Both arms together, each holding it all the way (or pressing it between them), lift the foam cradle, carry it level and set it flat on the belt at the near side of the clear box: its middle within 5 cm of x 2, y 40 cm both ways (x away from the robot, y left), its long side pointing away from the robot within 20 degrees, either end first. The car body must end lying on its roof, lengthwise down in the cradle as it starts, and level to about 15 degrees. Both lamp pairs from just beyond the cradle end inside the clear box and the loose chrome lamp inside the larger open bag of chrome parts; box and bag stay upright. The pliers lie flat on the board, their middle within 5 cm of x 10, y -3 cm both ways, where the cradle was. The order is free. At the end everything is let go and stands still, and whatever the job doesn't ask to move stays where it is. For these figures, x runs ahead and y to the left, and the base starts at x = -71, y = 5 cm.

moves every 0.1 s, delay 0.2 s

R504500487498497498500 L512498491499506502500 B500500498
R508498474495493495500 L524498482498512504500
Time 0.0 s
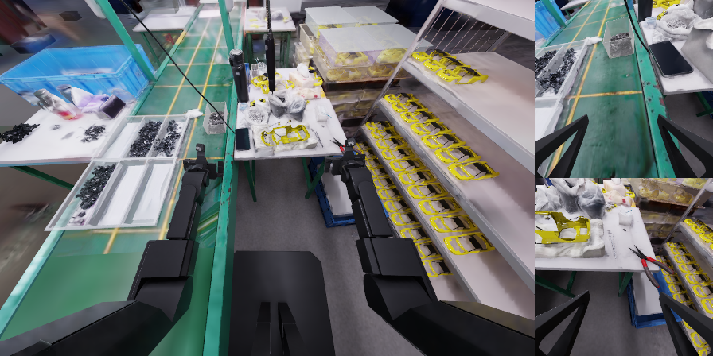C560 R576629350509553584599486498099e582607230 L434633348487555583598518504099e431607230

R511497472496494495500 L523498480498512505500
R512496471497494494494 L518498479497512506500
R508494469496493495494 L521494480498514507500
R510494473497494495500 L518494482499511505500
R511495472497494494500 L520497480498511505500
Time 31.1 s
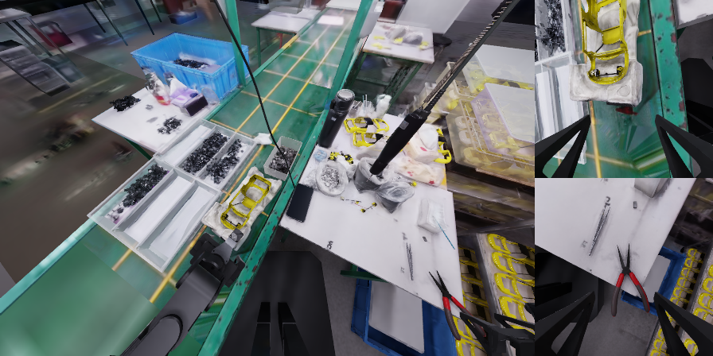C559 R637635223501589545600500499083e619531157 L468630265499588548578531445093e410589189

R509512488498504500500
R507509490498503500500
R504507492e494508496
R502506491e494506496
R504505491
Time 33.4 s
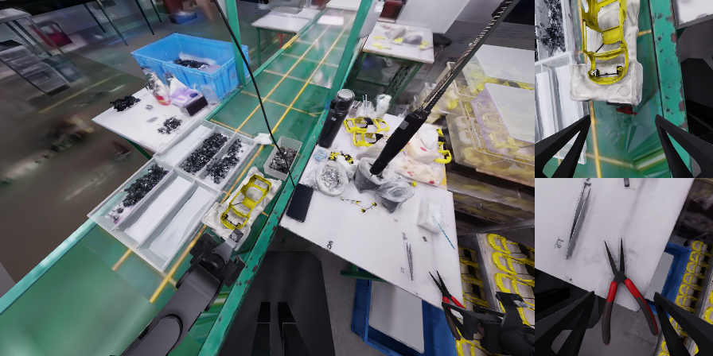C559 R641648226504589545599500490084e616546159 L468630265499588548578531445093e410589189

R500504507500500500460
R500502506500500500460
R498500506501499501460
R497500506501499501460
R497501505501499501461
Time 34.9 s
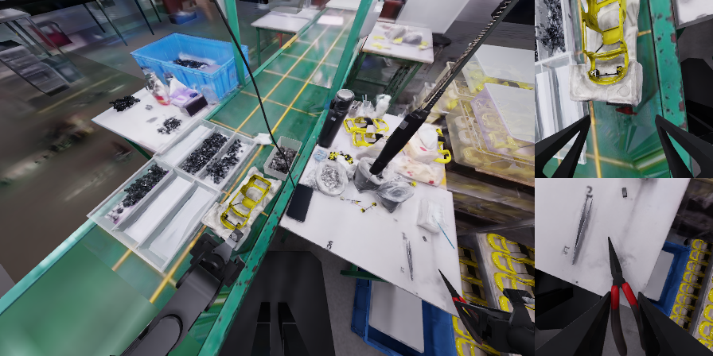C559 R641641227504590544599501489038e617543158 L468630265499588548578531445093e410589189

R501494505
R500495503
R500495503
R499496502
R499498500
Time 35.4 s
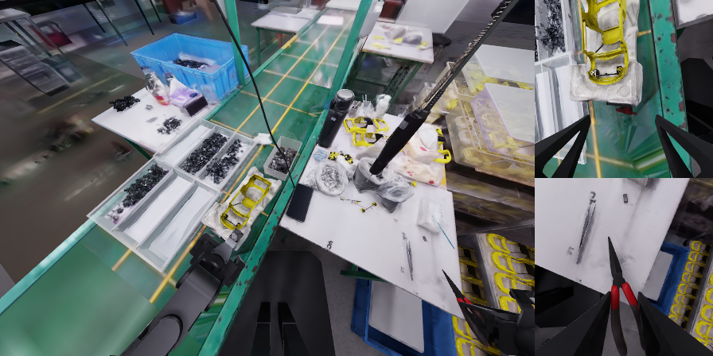C559 R641639228504590544599501490038e617542157 L468630265499588548578531445093e410589189

hold
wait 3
R488501510
R477501520500499500490
R466501529502497501490
R474501525503497502490
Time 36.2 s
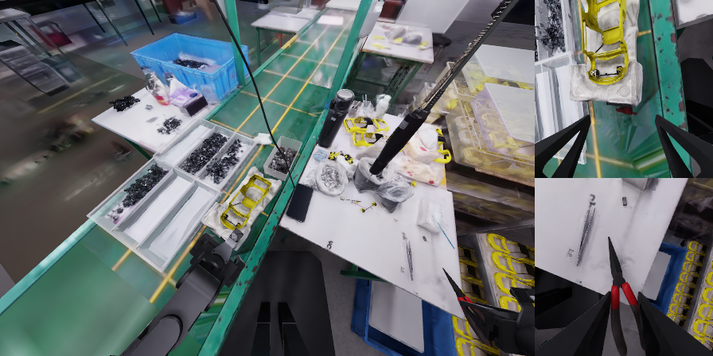C559 R639639229506590543599499489038e615543157 L468630265499588548578531445093e410589189

R475501523502498502490
R474503522
R464502531502497502490
R473500525503497502490
R476500523502498501490
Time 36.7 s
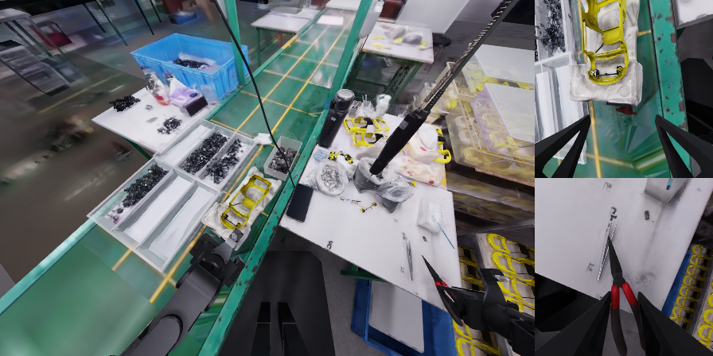C559 R627640240504590544600499492038e614550158 L468630265499588548578531445093e410589189

R474503522
R463502531502497503490
R473499524503497502490
R477499522502498501490
R473502522
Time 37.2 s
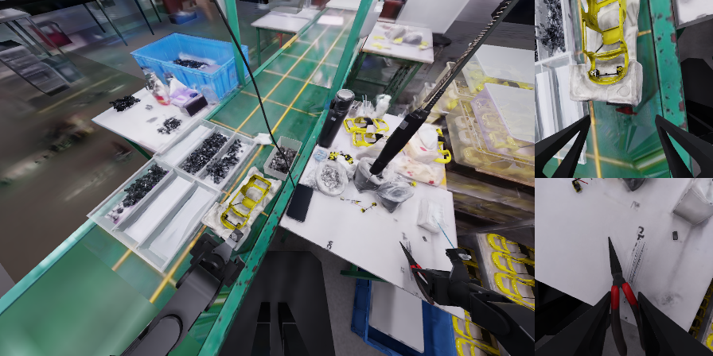C559 R617640251503589545600500494038e612560161 L468630265499588548578531445093e410589189

R464501532502497502490
R474499524503497502490
R476500521502498502490
R473502521
R464501531502497502490
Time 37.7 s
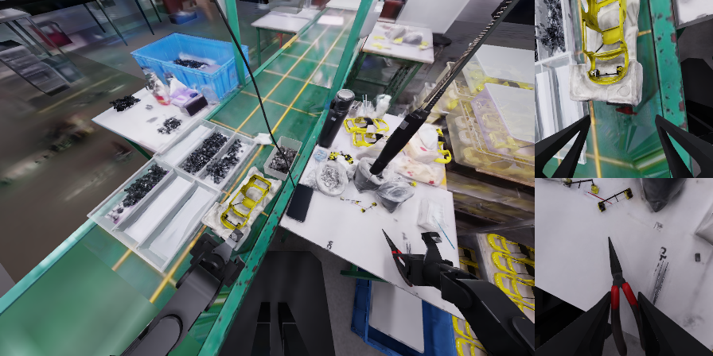C559 R608641258504590544600498495038e610569166 L468630265499588548578531445093e410589189

R474498524503497502490
R477499521501498502490
R473502522
R464500532502497502490
R474498523503497502490
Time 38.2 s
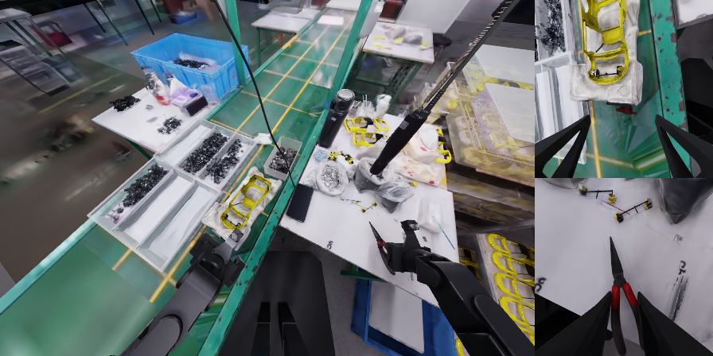C559 R597642268503590543600499496036e606579172 L468630265499588548578531445093e410589189

R479505520502498501490e489519515
R478514521
R475516523
R488521513
R499527504
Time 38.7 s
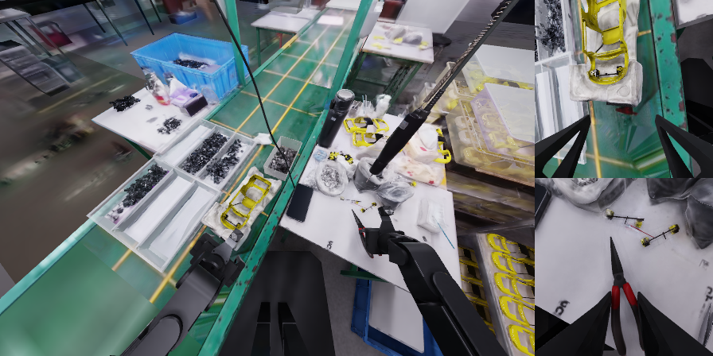C559 R585643280500588547600500499036e601589180 L468630265499588548578531445093e410589189

R500522501497499500519
R499512501498499501519
R498505501499499500518
R499505501499500500505
R499505501
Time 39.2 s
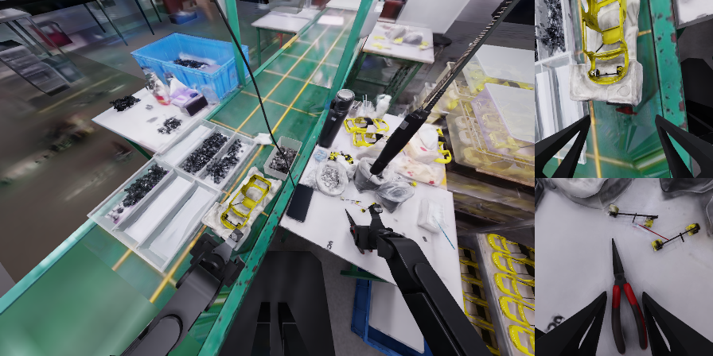C559 R585649281500589546600500500053e600592183 L468630265499588548578531445093e410589189

R499505501
R499504500
R499495498
R500486496
R500467493
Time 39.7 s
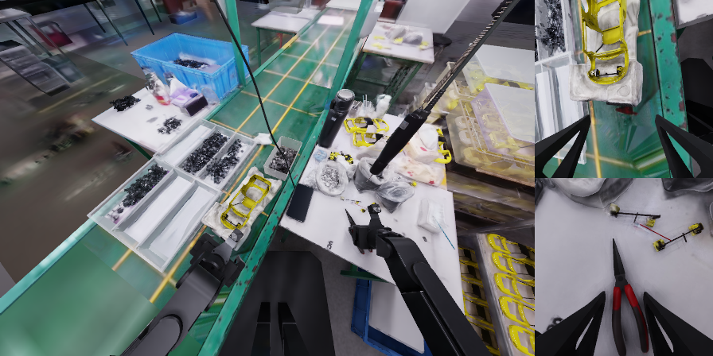C559 R585650281500590545600500499054e600591183 L468630265499588548578531445093e410589189

R499451491
R502463491
R501482496
R501495497
R501497496
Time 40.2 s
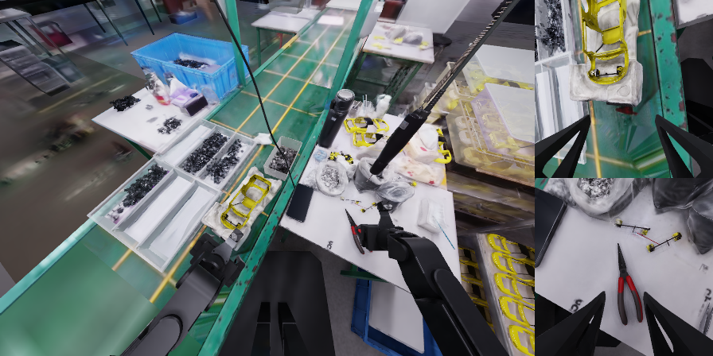C559 R584637279499589545600501500054e601589181 L468630265499588548578531445093e410589189

R501497496
R501497496
R502497497
R502498498
hold
hold
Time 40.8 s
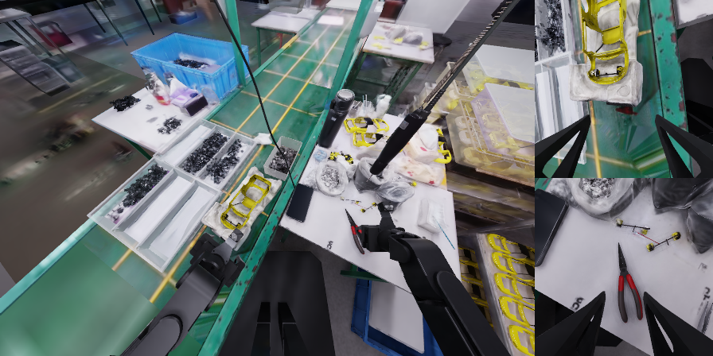C559 R584637279500589545600501500054e602588180 L468630265499588548578531445093e410589189

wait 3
R515500498498500500500
R530500496496500500500
R541501496495500497500
R541505494493501498493
R540507492493501499493
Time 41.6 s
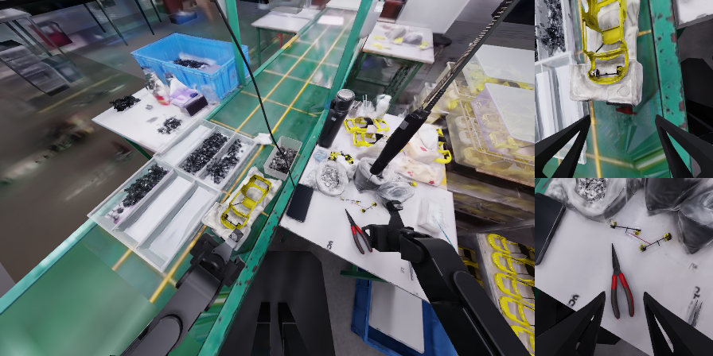C559 R592634278498590544600501501054e607584180 L468630265499588548578531445093e410589189

R541507493494502498495
R542507492493502498500
R541507493493502499500
R543506493493502498500
R543506492493502498492
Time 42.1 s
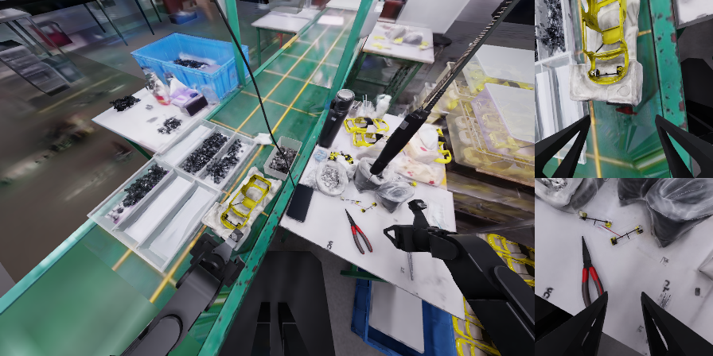C559 R608634276498593536600502501047e618576182 L468630265499588548578531445093e410589189

R543507491493502499492
R542507491493502499495
R543506491493502498500
R544505491493502499500
R543505491493503499500
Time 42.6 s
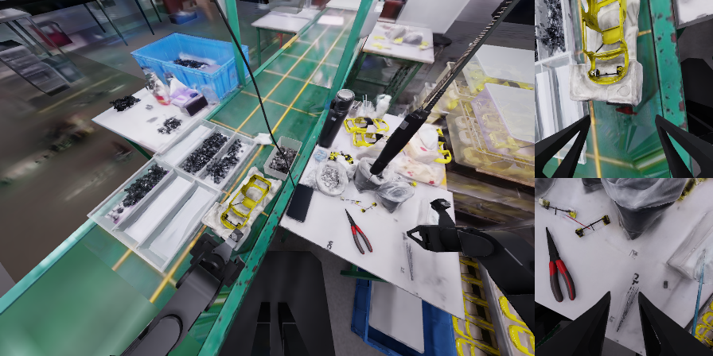C559 R625635274498596528600502502039e626567185 L468630265499588548578531445093e410589189

R543506491493503498492
R538506491494502499492
R535505492495503499495
R531504493495503499500
R520505494497502500500
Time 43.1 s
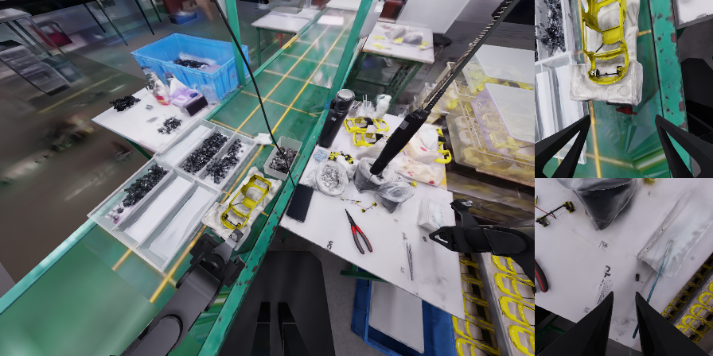C559 R642635272499598520600501501031e632561188 L468630265499588548578531445093e410589189

R512509497
R505513499
R504515499
R502514501
R503512503
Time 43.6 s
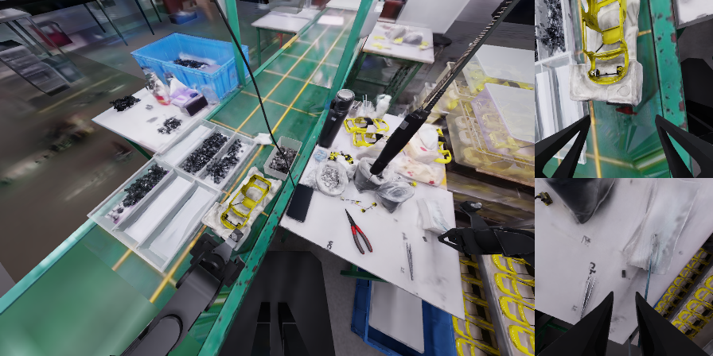C559 R646637270499598518600501500031e634559190 L468630265499588548578531445093e410589189

R502513502
R502514501
R501513501
R500510500
R500507500
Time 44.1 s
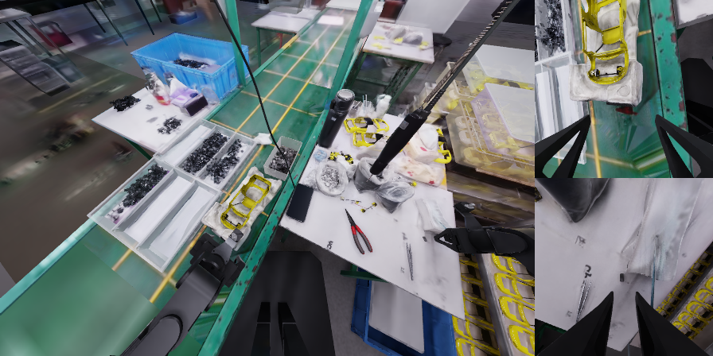C559 R647640271500598518600500500031e634560192 L468630265499588548578531445093e410589189

R500506500
R500506500
R500506500
R500505499
R501503500
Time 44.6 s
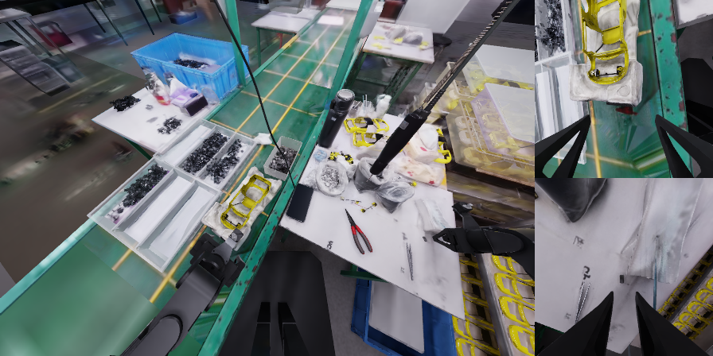C559 R647641271499598518600501500031e634561193 L468630265499588548578531445093e410589189

hold
hold
hold
hold
R498509500
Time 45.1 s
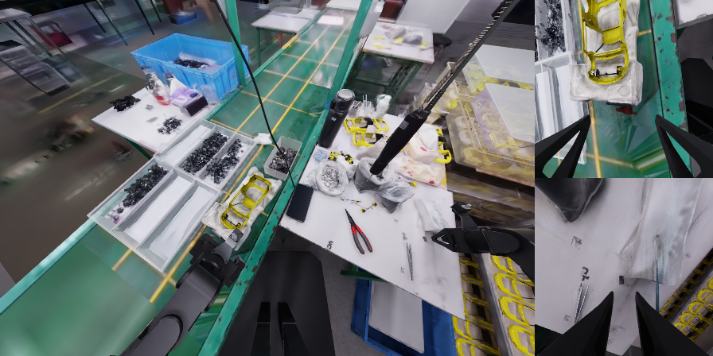C559 R647642271499598518600501499031e634562193 L468630265499588548578531445093e410589189

R498515501500499499500
R497513501
R498510500499499501500
R499509502
R501509502
R500507500
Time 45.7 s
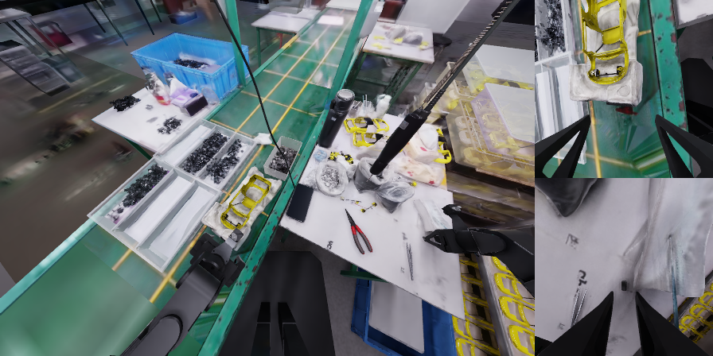C559 R646648272499598517600500501031e633565195 L468630265499588548578531445093e410589189

R500506500
R500507501500499500500
R500507502
R500505500
R500505500
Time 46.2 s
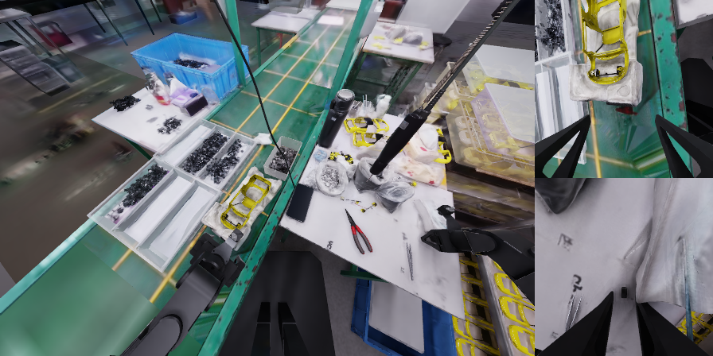C559 R646651272499598517600500502031e633566196 L468630265499588548578531445093e410589189

R500503500
R500502500
R500502499
R500502499
R500502499
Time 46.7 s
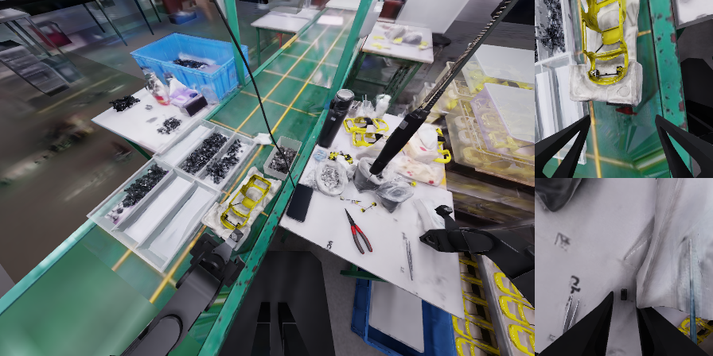C559 R646652272499598517600500503031e633567197 L468630265499588548578531445093e410589189

R500502499
R500502499
R500502499
R500501499
R500500499
R500500499500501500469
R500500499500501500469
R499500499500500500483
R499500500500500500494
R499500499500500500494
R498500500500499500494
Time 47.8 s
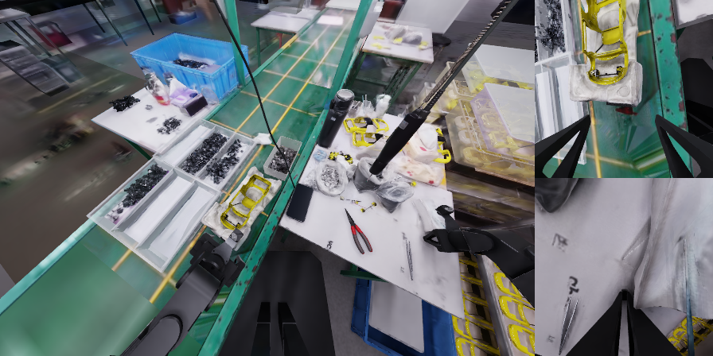C559 R646652272500598517600500502007e633566197 L468630265499588548578531445093e410589189

R499492499
R499485499
R499471501
R500461501
R503469503
R502483506502498499494
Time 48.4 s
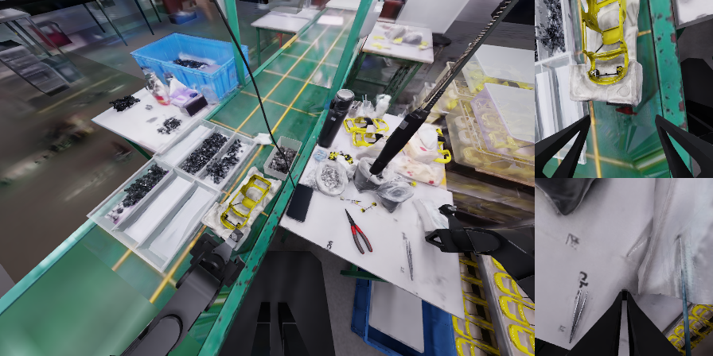C559 R645645271498599516600502501007e633565195 L468630265499588548578531445093e410589189

R500494502
R500496501
R501496501
R501496501
R501496501
R501497500
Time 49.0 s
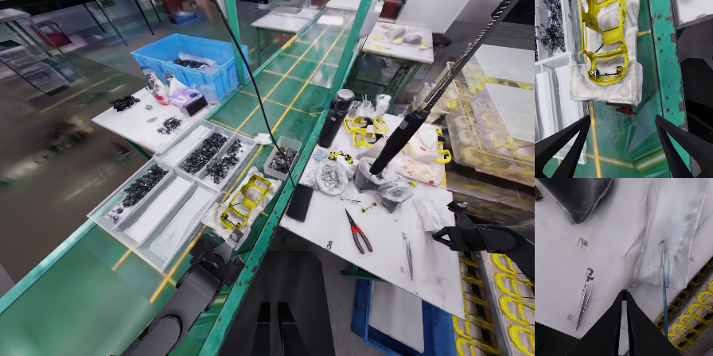C559 R645642272498598517600501502007e634562193 L468630265499588548578531445093e410589189

hold
hold
hold
hold
R486498503
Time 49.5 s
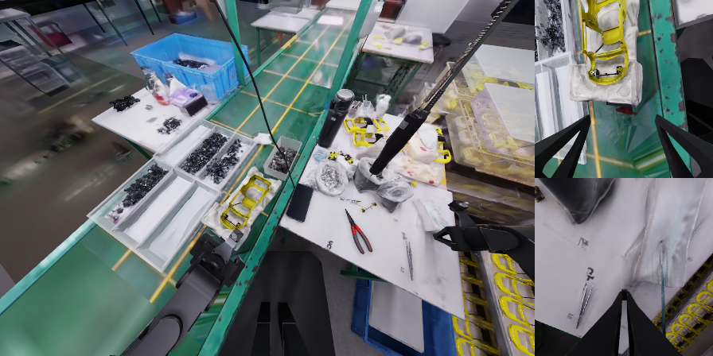C559 R645641272499598517600501502007e633562193 L468630265499588548578531445093e410589189

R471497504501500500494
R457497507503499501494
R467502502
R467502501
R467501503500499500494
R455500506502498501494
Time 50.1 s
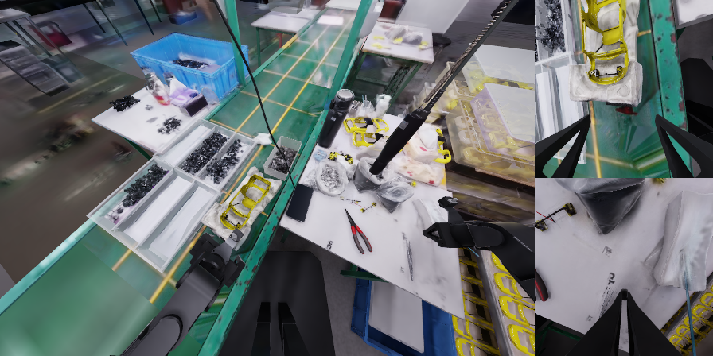C559 R635638275500598519600500500007e630566191 L468630265499588548578531445093e410589189

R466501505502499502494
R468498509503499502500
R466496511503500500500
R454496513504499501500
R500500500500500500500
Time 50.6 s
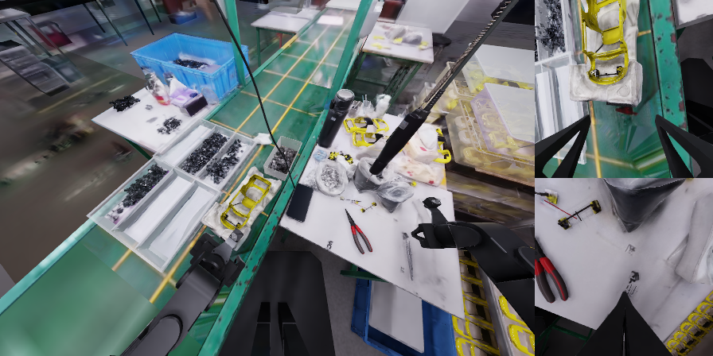C559 R621638275502598519600498500000e627570190 L468630265499588548578531445093e410589189

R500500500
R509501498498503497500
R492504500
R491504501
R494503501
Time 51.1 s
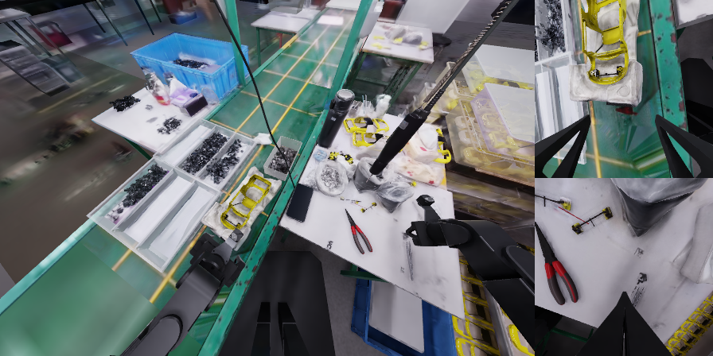C559 R618637275503598519600497500000e625572190 L468630265499588548578531445093e410589189

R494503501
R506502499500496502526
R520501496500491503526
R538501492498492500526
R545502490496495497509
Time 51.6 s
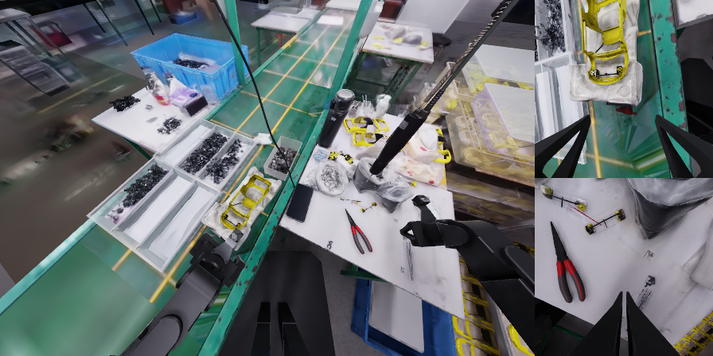C559 R615637276494597521599504510022e627571190 L468630265499588548578531445093e410589189

R533502492497496499500
R521508494
R515513496498502498500
R509514498498502498500
R506513499
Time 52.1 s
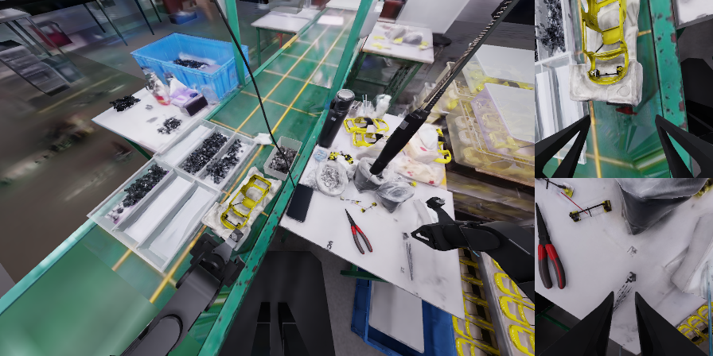C559 R627638274494598519599503517029e632563191 L468630265499588548578531445093e410589189

R505510503
R505510504
R504511502
R504510502
R504507502
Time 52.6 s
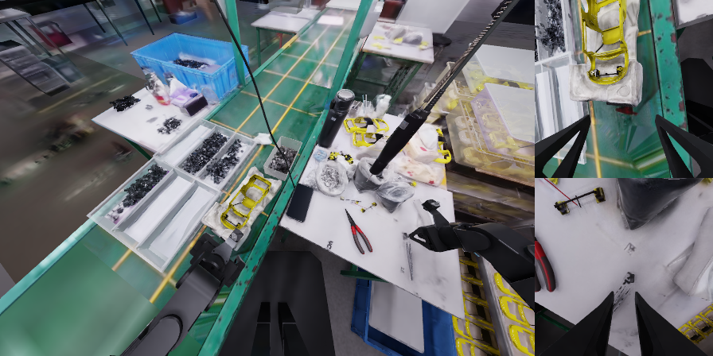C559 R627642274495598518599502517029e632564192 L468630265499588548578531445093e410589189

R505504502
R505503502
R505503502
R505503502
R505503502
R503502501
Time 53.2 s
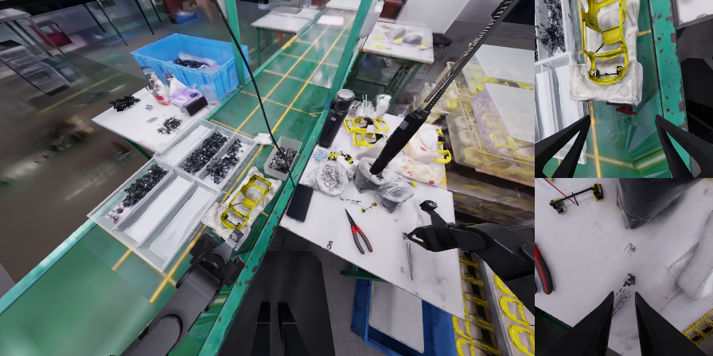C559 R628643274495598517599502516029e632565193 L468630265499588548578531445093e410589189

R502502500
hold
hold
hold
hold
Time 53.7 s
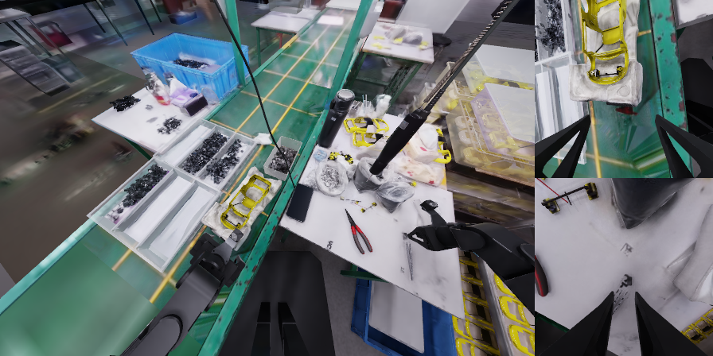C559 R628643274496598517599502515029e632566194 L468630265499588548578531445093e410589189

R502507502498501499500
R504512504496501499500
R503511505497501500500
R504509503497501499500
R504509501497500499500
R502508502
R503506501499501499500
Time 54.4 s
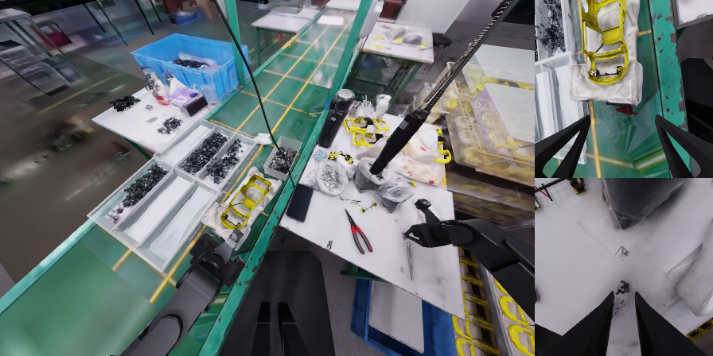C559 R630648276497599513599501515029e632568198 L468630265499588548578531445093e410589189

R502506500
R500507501498500500500
R501506501
R501504501
R501504500
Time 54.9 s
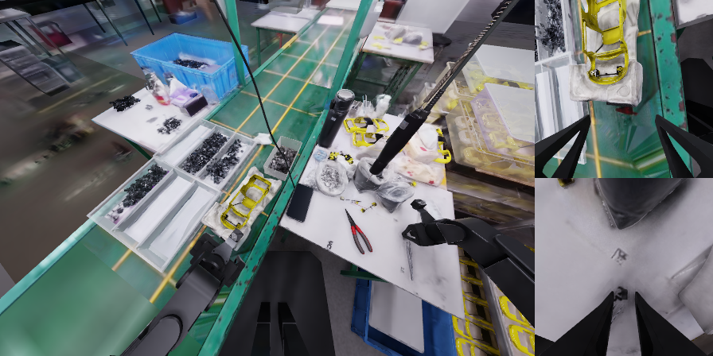C559 R630651277498599511599501514029e632570200 L468630265499588548578531445093e410589189

R500503499
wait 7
R500500499
R500499499
R500499499500501500470
R500499499500500500470
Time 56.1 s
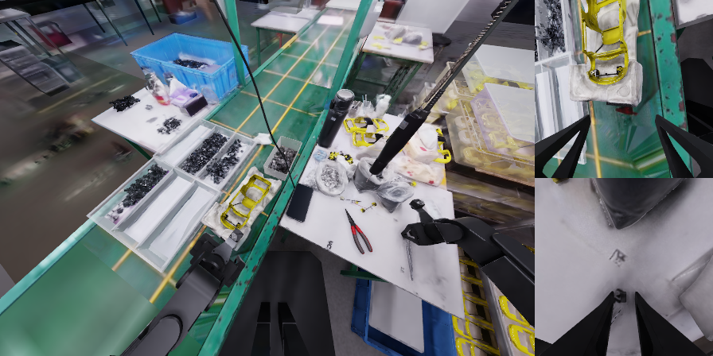C559 R631652277498599510599501515029e632570201 L468630265499588548578531445093e410589189

R499500499500500500483
R499499499500500500494
R499499499500500500494
R499499500500500500494
R499492499
R499485500
R499471502
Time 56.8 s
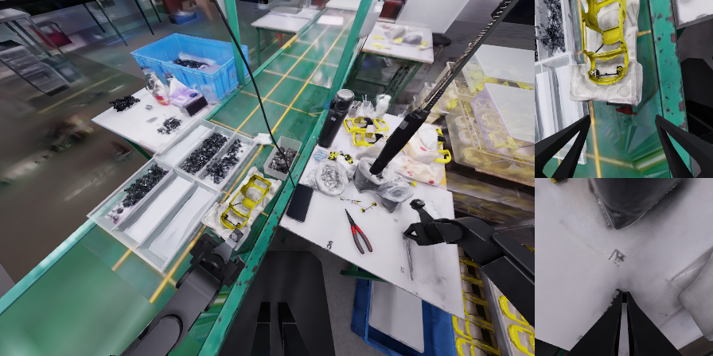C559 R631652276499600509599500514007e632570200 L468630265499588548578531445093e410589189

R500462500
R502471501
R501485503502498499494
R499496499
R500497498
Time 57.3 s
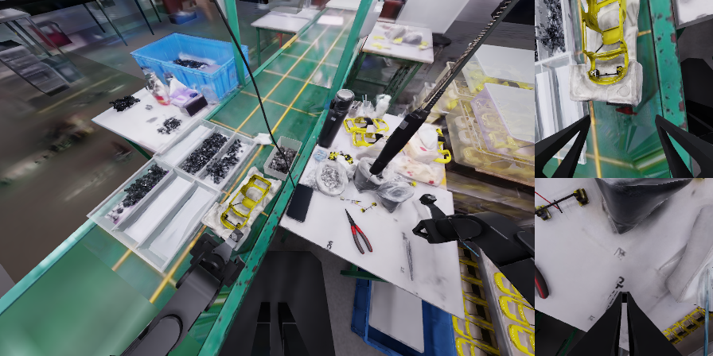C559 R630641277498599510599501513007e633566198 L468630265499588548578531445093e410589189

R500497498
R500497499
R500497499
R501497500
R501498500
